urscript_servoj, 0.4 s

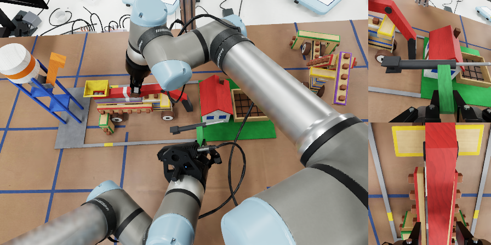R joints 117 -51 65 -113 -73 117, 607 177 177, -1 34 -94, -100 -2 1, 43. L joints -132 -101 -133 14 111 -42, 405 -33 200, 77 -20 -60, 2 -94 34, 18. Camera 192 -19 828, 41 5 -91, 0 -100 -5
servoj([2.0414, -0.8883, 1.1293, -1.9691, -1.2731, 2.0441]) # right
rq_move(129) # right
servoj([-2.3000, -1.7675, -2.3139, 0.2373, 1.9381, -0.7329]) # left
rq_move(202) # left

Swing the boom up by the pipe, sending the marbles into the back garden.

servoj([2.0438, -0.8807, 1.1316, -1.9794, -1.2753, 2.0471]) # right
rq_move(255) # left
